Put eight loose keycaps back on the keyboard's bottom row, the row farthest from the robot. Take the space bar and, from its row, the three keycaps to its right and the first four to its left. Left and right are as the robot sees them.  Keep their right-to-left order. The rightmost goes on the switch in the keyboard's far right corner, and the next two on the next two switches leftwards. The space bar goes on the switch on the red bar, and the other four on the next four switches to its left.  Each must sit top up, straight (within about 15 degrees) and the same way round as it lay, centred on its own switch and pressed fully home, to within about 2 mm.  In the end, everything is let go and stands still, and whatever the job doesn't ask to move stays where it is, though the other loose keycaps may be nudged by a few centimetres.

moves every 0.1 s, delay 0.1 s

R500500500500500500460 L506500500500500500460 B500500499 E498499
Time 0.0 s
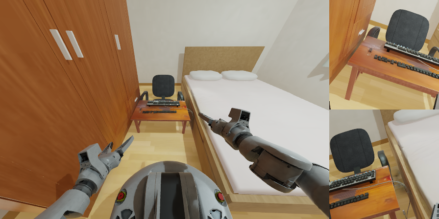C536 R569590351502539592596526487119e600592204 L444612328503536593595469509119e456564165 E500536

R500500500500500500460 L513499499500500500460
R500500500500500500460 L521497498500500501460e480490494
R500500500500500500460 L528496498500500501460e473490494
R500500500500500500460e493504500 L540496497500501501468
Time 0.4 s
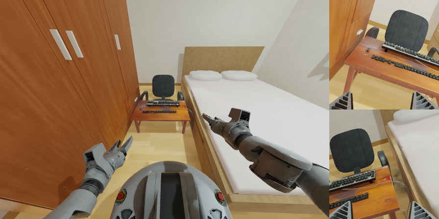C536 R569590351502539592596526487044e600593204 L452611328502535594594468510045e454563164 E500536

R500500500500500500480e491505500 L545495497500501501491
L546495497
L546496497e493507504
L544496497e496510505
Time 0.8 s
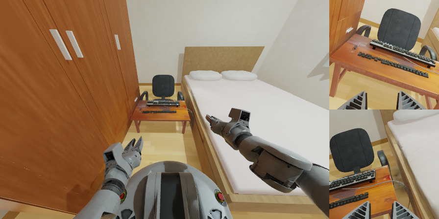C536 R569590351502539592596526487024e598593204 L471609326502536593594469510034e451563164 E500536

L543495498
L536495499
Re490506500 L531496500
Re489506500 L525497500
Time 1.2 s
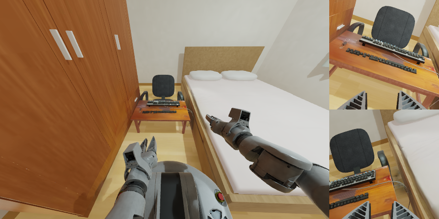C536 R569590351502539592596526487024e597594204 L486607325503536593595469509034e452566166 E500536

L521497500
L515497500
L511498501
L505499501
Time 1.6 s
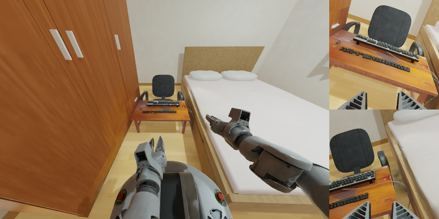C536 R569590351502539592596526487024e595595204 L494607325503536593595469509034e454569167 E500536

Re493504500
Re494503500 L498499501
L498499501
hold
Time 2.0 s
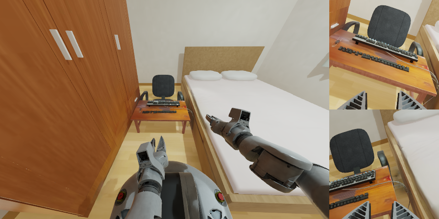C536 R569590351502539592596526487024e594595205 L494607325503536593595469509034e455569168 E500536

hold
B504501504
B509502508
B514503512
B519503514
B522504515
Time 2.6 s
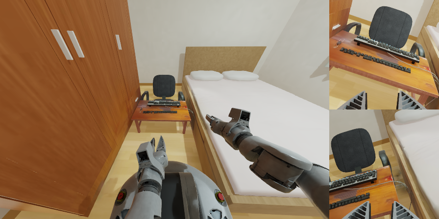C536 R568590352501539592596526488024e594596206 L493606326502535593595469509034e455569168 E500536

B523505515
B523505515
B523506515
B523506515
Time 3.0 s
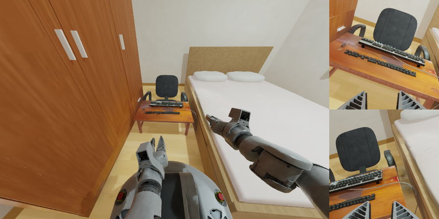C536 R565591357501539592596526488024e592596211 L490607330502535594595469510034e453570172 E500536

B523506515
B523505515
B523505515
B523505515
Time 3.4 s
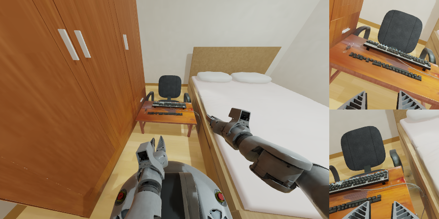C535 R564587357501539592596526488024e591593211 L489604330502535594595469510034e452567172 E500536

B523505515
B523506515
B519505511
B519505511
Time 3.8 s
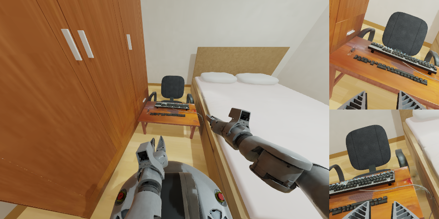C536 R563587349503539592596526486024e587593202 L488604324504535593595469508034e448566167 E500536

B519505512
B520505513
B522505515
B523505515
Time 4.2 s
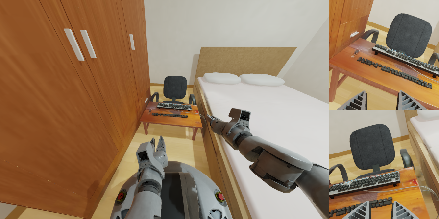C537 R567587353501539592596526488024e594593207 L492604326502535594595469510034e455566168 E500536

B523505515
B523505515
B523505515
B524505515
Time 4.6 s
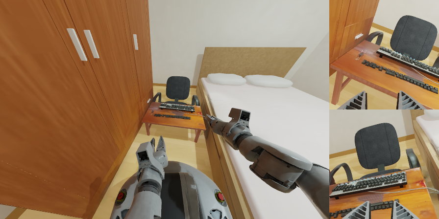C537 R566592356500539592596526489024e594598210 L491608329501535594595469510034e455571171 E500536

B519504511
B519504511
B519504511
B521505513
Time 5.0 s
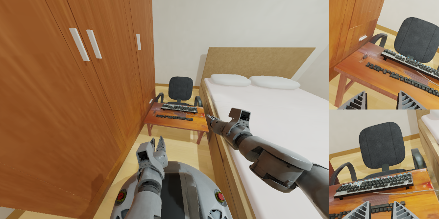C536 R565584357500539592596526489024e593589212 L490600330501535594595469511034e454563172 E500536

B523505515
B519504511
B519504511
B519504512
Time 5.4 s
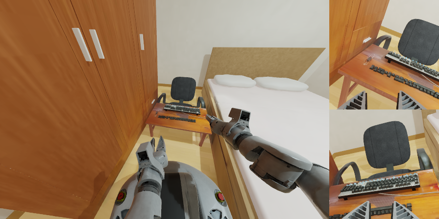C537 R567593357501539592596526488024e594599212 L492609331502535594595469510034e455572173 E500536

B520505514
B523505515
B519504510
B519504511
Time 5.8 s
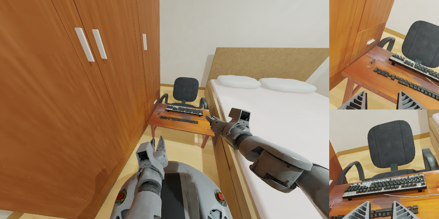C537 R567588355500539592596526489024e595594209 L492605328501535594595469510034e456567170 E500536

B519504511
B521504514
B523505515
B519504511
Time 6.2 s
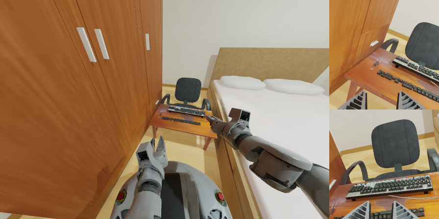C536 R565588357500539592596526489024e594594211 L490605330501535594595469511034e455567171 E500536

B519504511
B519504512
B521504513
B523505515
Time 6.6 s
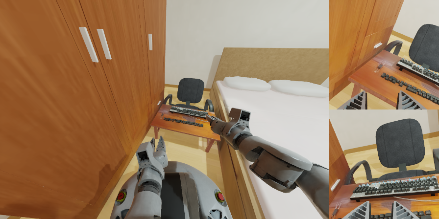C536 R565590355501539592596526489024e592595209 L490606328501535594595469510034e453569170 E500536

B524505515
B519504511
B519501512
B518498514
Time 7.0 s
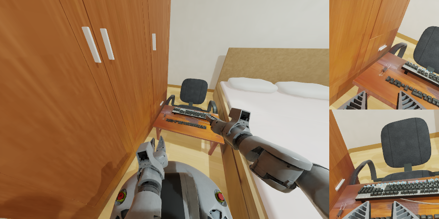C537 R564591356501539592596526488024e591597211 L489608330502535594595469509034e452571172 E500536

B520496517
B522494518
B523493519
B518495513
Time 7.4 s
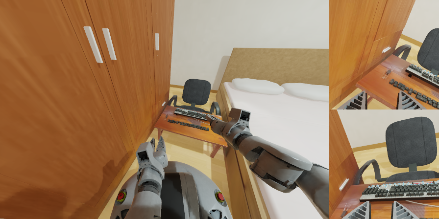C537 R567588352500539592596526489024e595594206 L493604325501535594595469510034e456567167 E500536

B518495513
B518494515
B520494517
B522493519
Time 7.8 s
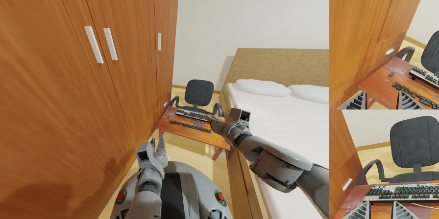C536 R569587356501539592596526488024e596593210 L494604330502535594595469510034e457566172 E500536

B519494513
B519494513
B518494514
B520493517
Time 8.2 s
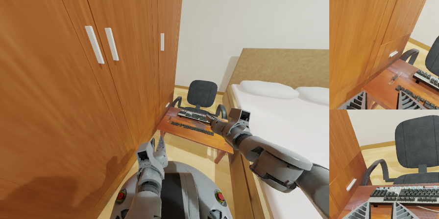C536 R566590357499539592596526490024e596596212 L491607329500535594594469512034e458569171 E500536

B521493519
B522492519
B518494514
B518494513
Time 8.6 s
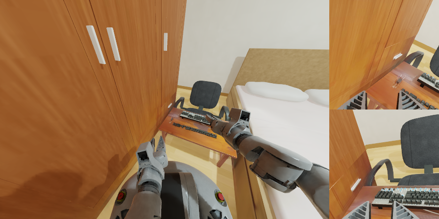C536 R564588355501539592596526488024e591594208 L489605328502535594595469510034e452567170 E500536

B518494514
B520494517
B522493518
B518495513
